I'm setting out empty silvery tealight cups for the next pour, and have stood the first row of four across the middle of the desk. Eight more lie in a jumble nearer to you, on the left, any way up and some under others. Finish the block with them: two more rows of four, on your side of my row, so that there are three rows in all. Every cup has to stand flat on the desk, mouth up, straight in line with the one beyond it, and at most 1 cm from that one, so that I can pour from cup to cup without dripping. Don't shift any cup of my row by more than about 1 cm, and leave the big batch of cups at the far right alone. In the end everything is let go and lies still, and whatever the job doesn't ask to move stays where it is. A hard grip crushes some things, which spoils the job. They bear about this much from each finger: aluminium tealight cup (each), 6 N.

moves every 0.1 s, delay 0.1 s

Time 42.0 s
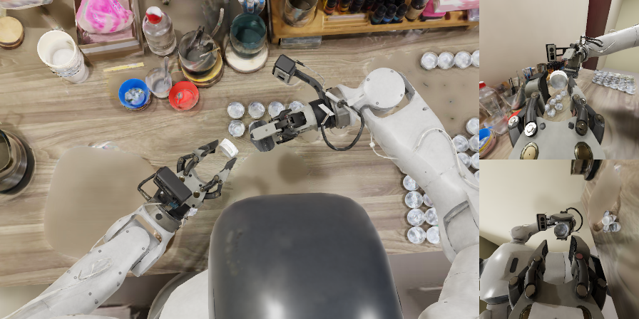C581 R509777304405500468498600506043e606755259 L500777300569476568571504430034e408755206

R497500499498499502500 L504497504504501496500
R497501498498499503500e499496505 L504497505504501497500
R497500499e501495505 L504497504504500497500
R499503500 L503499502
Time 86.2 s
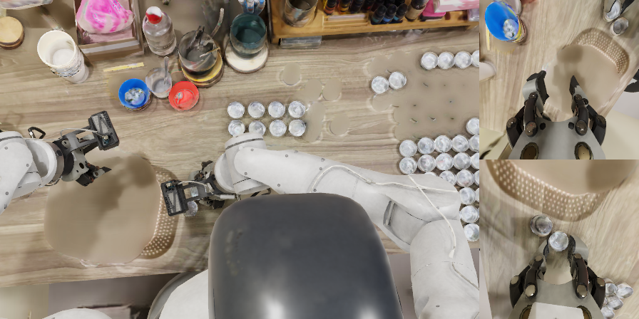C581 R483832284458590488472500596038e583756268 L434811299541589519543499410042e384708228

R504483504500505501500
R509480506500510501500
R518482508500515500500
R524486510500518500500
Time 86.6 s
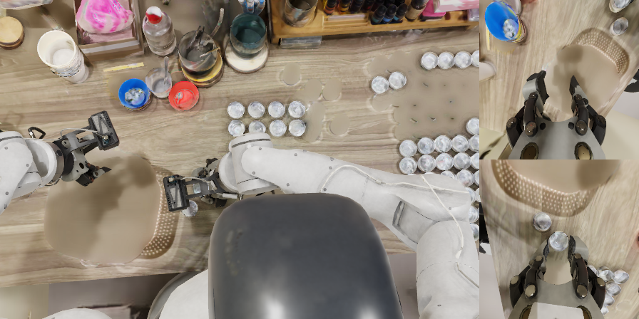C581 R487825287457590494486500599038e589755267 L434811299541589519543499410042e384708228

R528490511500518500500
R530493511500519500500e527506482
R531496512499519500500e526507480
R530498511499519501500
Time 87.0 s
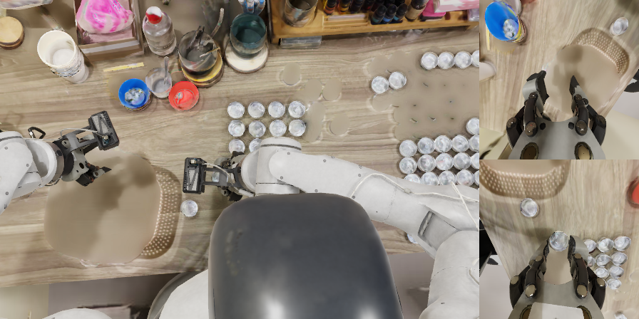C581 R498821292457590506513500599038e599757262 L434811299541589519543499410042e384708228

R531498512500519500500
R531499511500519500500
R530500512500519500500
R530501512500519500500
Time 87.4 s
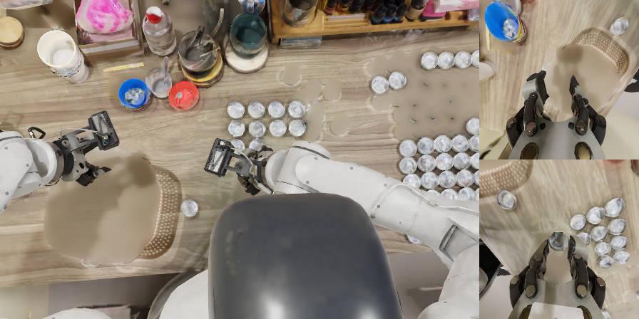C581 R510821297460590518541500591038e607757255 L434811299541589519543499410042e384708228

R530501513500518500500
R528502512500517500500
R518502508500511500500
R513502506500509500500
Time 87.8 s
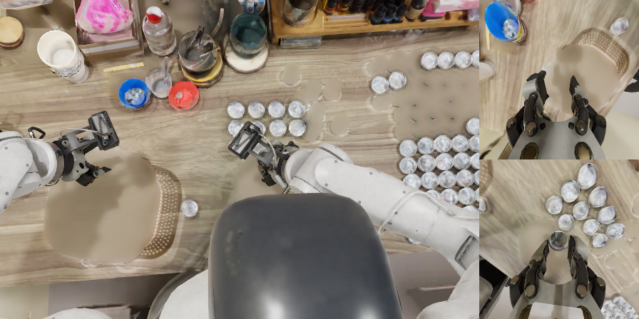C581 R520822302465590527560500580038e613757251 L434811299541589519543499410042e384708228

R513502507500509501500
R513502507500508501500
R511503506500507500500
R508502504500506500500e500504493
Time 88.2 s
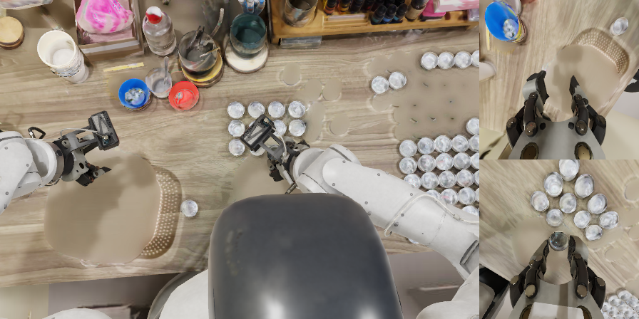C581 R525823304468590530569500572038e614757248 L434811299541589519543499410042e384708228

R505503504500506500500e498505494
R503504503500506500500
R502505504500506500500
R502505505500506500500
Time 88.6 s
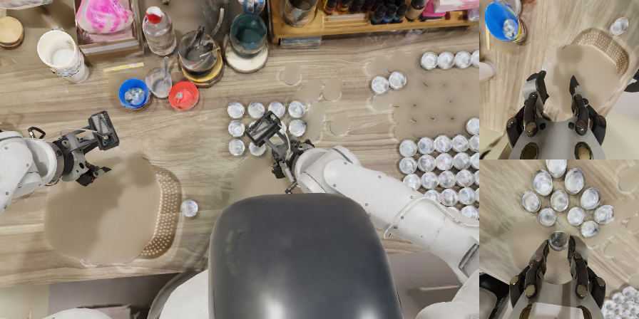C581 R527824306471590533575499566038e614759247 L434811299541589519543499410042e384708228

R502504504500505500500
R500502502
hold
hold
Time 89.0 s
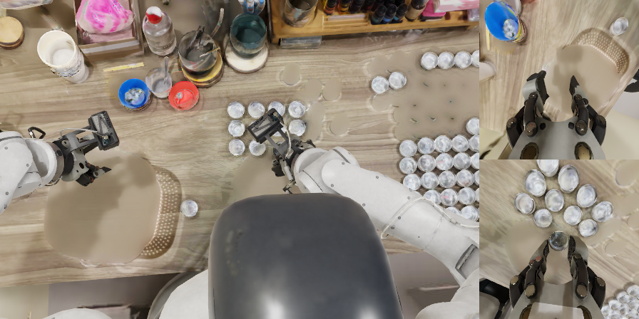C581 R528825306473590534578500563038e613760247 L434811299541589519543499410042e384708228

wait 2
R499506503
R498512505
R497514504
R496513503
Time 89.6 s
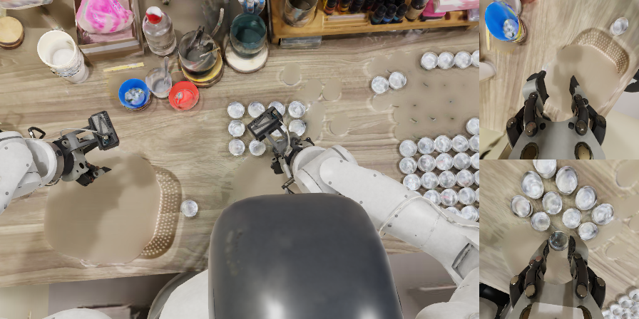C581 R527829308473590535578499562038e611760247 L434811299541589519543499410042e384708228

R497511502
R497509501
R498505500
R498503499
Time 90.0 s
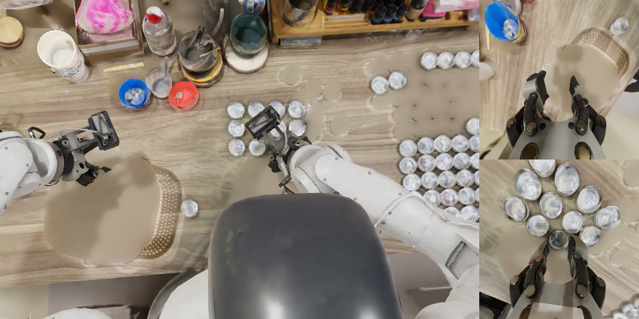C581 R526832309473590535578499562038e610761247 L434811299541589519543499410042e384708228

R499501499500499501506
R499501499500499501506
hold
hold
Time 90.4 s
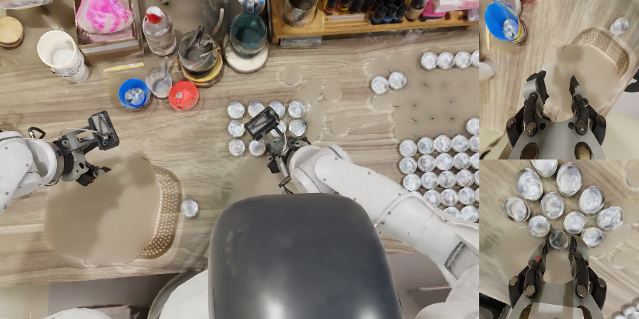C581 R526832309472590535578500563043e610761247 L434811299541589519543499410042e384708228

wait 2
R501492496
R502485492
R492481485500499500500
R484481479500497500500
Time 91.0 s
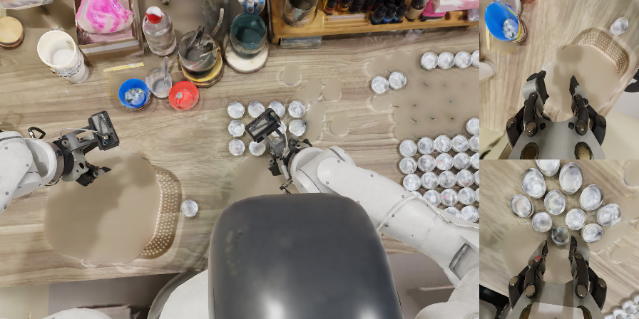C581 R526828306473590534578500563043e611761247 L434811299541589519543499410042e384708228

R483486482500497500500
R480490483500497500500
R475492480500496500500
R469491475500494501500
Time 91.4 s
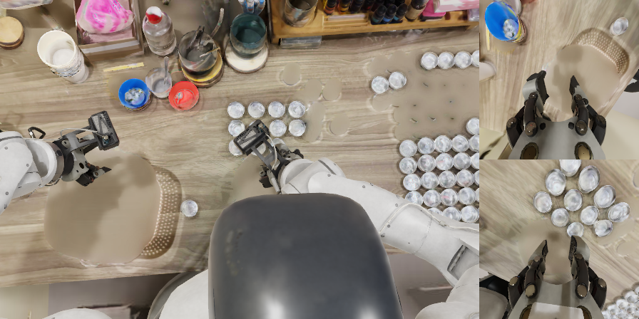C581 R518824298472590533575499566043e608762247 L434811299541589519543499410042e384708228

R468492476500495501500e483509500
R467493477500495501500e481510500
R466494475500495501500
R479496484500497501500
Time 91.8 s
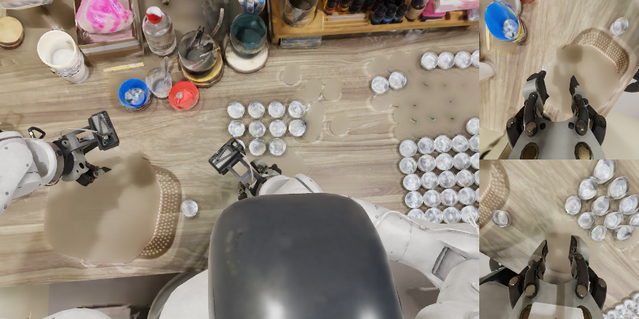C581 R507821289470590531570499571043e602765248 L434811299541589519543499410042e384708228

R479497484500497501500
R474498482500496500500
R467498476500495501500
R468498479500495501500
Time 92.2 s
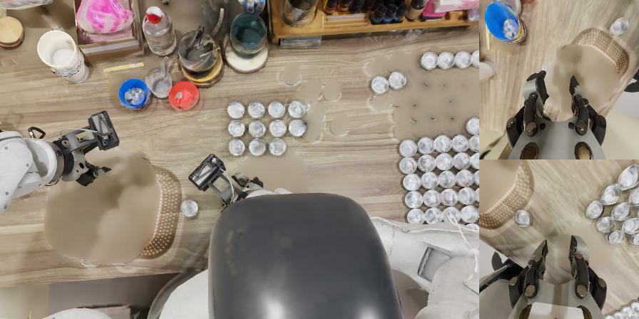C581 R497820282467590530567499574043e595767249 L434811299541589519543499410042e384708228

R472500481499496500500e479502508
R477501485500497500500e482500508
R481500489501497500500
R485500491
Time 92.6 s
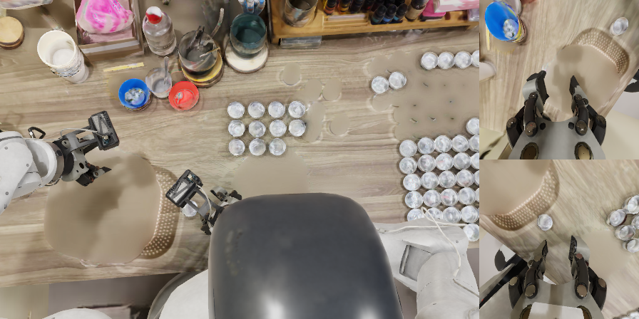C581 R488821276466590528563500578043e588768251 L434811299541589519543499410042e384708228

R488502494500498500500
R490504496
R492505497500498500500
R492504497
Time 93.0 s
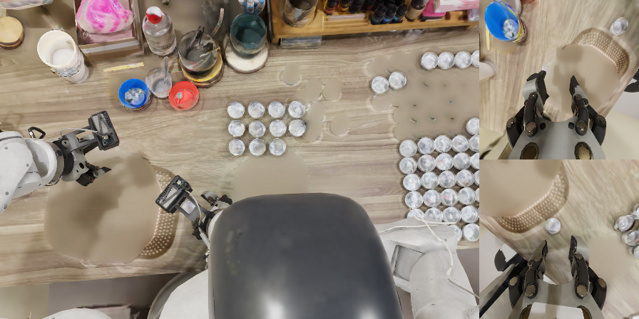C581 R484822274466590527561499579043e584768251 L434811299541589519543499410042e384708228

R493504497
R493503497500498500500
R493503497
R495502498
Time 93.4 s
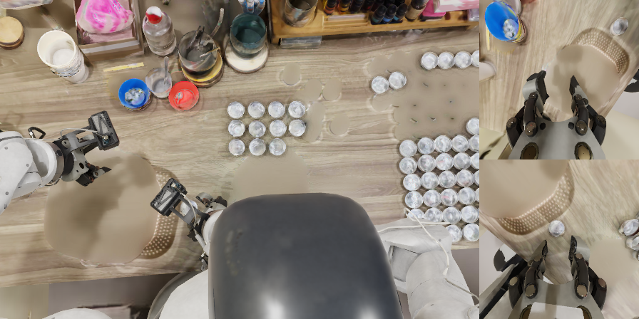C581 R482823273465590527560499580043e582769251 L434811299541589519543499410042e384708228

R497501499e500498505
Re501497505
hold
hold
